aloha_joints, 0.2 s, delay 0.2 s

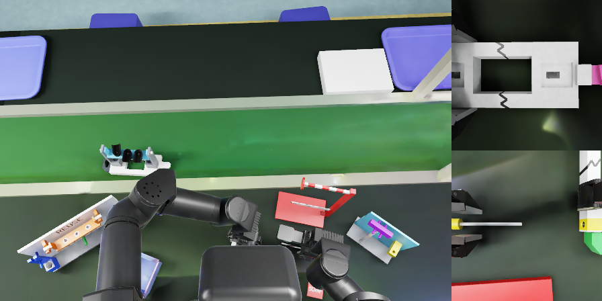R joints 18 -35 30 -122 56 56 75, 231 -220 7, 3 11 -99, 96 -27 0, 29. L joints -70 9 -123 -89 -28 -13 -55, 252 -19 0, -8 2 -100, 27 96 -1, 80. Camera 76 23 1252, 38 2 -92, 1 -100 -2
[-1.226, 0.165, -2.147, -1.547, -0.497, -0.228, -0.953, 0.75, 0.310, -0.617, 0.528, -2.136, 0.970, 0.971, 1.303, 0.27]

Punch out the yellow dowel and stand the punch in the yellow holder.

[-1.218, 0.167, -2.154, -1.540, -0.497, -0.226, -0.954, 0.36, 0.489, -0.655, 0.264, -2.154, 0.643, 0.705, 1.113, 0.28]
